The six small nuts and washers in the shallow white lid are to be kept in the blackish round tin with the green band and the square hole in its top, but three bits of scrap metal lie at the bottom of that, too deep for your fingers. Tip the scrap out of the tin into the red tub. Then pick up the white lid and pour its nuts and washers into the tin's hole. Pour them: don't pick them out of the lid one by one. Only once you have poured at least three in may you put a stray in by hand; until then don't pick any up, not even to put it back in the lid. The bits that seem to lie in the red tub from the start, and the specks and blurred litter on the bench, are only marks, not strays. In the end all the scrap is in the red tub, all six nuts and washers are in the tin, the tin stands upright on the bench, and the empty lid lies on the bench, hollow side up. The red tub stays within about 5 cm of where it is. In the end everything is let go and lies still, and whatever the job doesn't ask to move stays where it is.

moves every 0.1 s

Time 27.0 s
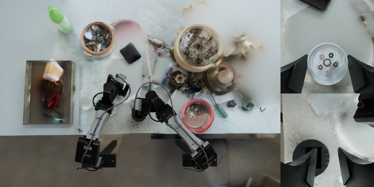C585 R495795257419558502505502600042 L475810297538559571586505449080

R523449490501508499500 L510478477498523505490
R536460487500514498500 L510475477499523504490
R542471485499517496500 L509473478500521504490
R547481486498520495500 L510472477500522504490
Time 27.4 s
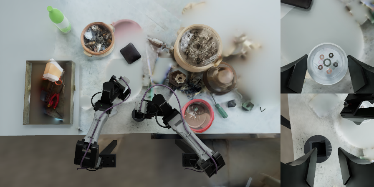C585 R503783254418556510514502599042 L477808291548564561574507434080

R549489487498522495500 L510473474499523504490
R546495489498521495500 L510476475499521503490
R547493491500522495500 L511476472499522503490
R547490492501523496500 L512476469498523503490
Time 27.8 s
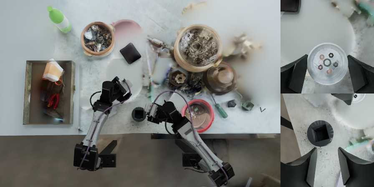C585 R515782249423560522531505595042 L479804287554568550561509421080

R544491492501522496500 L512476470499522503490
R546491492501523496500 L512475468499523503490
R548493492501524496500 L513475466498524503490
R547497491500522495500 L514477467498522503490
